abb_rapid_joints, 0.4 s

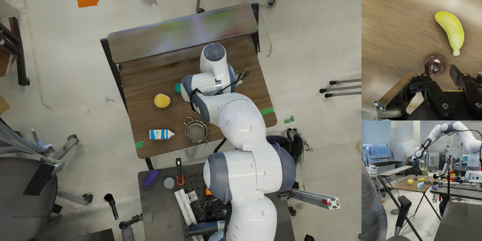R joints -8 45 7 -99 -11 141 -22, 659 -15 66, -3 -1 -100, -46 89 0, 42. Camera 283 130 1367, 18 -1 -98, -10 -100 -1
MoveAbsJ [-7.5,44.6,7.1,-98.5,-10.8,141.4,-21.6], vmax, fine, tool0;
g_MoveTo 42.1;

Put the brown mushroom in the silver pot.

MoveAbsJ [-7.7,49.4,7.0,-96.7,-11.2,145.8,-22.7], vmax, fine, tool0;
g_MoveTo 42.2;
